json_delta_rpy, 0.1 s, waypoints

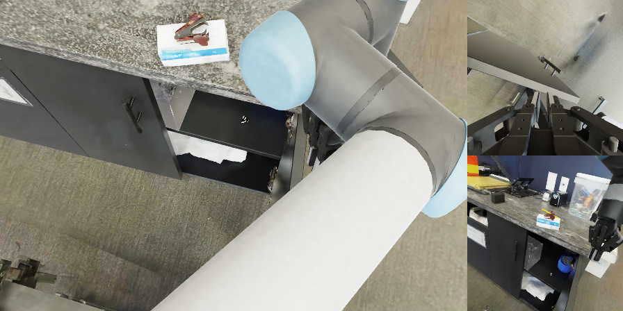R 612 -289 445, -36 -4 -93, -78 -54 32, 11. Camera 379 -224 1075, 31 8 -95, 25 -97 0

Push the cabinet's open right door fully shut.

{"arm": {"position": {"x": -42.1, "y": -35.8, "z": -89.7}, "rotation": {"roll": 0.4, "pitch": 1.6, "yaw": 0.2}, "grip": 0.00}}
